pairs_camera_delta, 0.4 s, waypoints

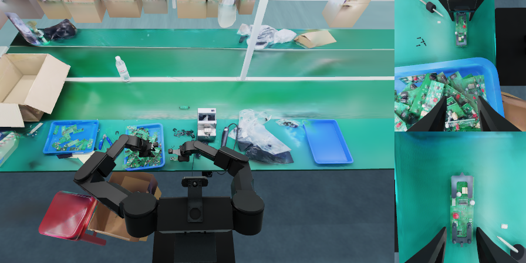R -112 178 1354, -35 47 81, -2 -87 50, 35. L -274 136 1273, 48 42 77, 2 87 -49, 36. Camera 1281, 2 -50 -87

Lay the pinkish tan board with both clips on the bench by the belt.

R: position x=+1 y=-5 z=-8 rotation rx=-0.3 ry=+0.0 rz=+0.5 grip=+2 | L: position x=+0 y=+0 z=+0 grip=+1
